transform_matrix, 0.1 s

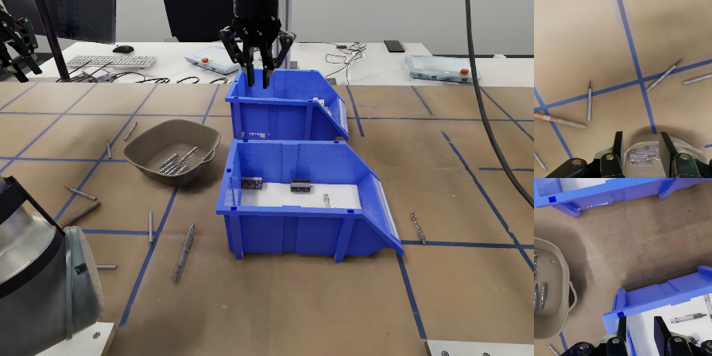R 483 31 262, 0 0 -100, -27 -96 0, 27. L 530 522 254, 0 -23 -97, 97 -26 6, 34. Camera -68 -18 508, 74 5 -67, 5 -100 -2
right matrix: 0.963 -0.270 -0.001 0.483 -0.270 -0.963 0.004 0.031 -0.002 -0.003 -1.000 0.262; gripper: 0.027
left matrix: 0.262 0.965 -0.004 0.530 0.940 -0.256 -0.227 0.522 -0.220 0.056 -0.974 0.254; gripper: 0.034

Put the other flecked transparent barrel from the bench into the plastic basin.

right matrix: 0.967 -0.255 0.004 0.489 -0.255 -0.967 0.000 -0.007 0.004 -0.001 -1.000 0.246
left matrix: 0.262 0.965 -0.005 0.530 0.939 -0.256 -0.228 0.522 -0.221 0.055 -0.974 0.254; gripper: 0.033
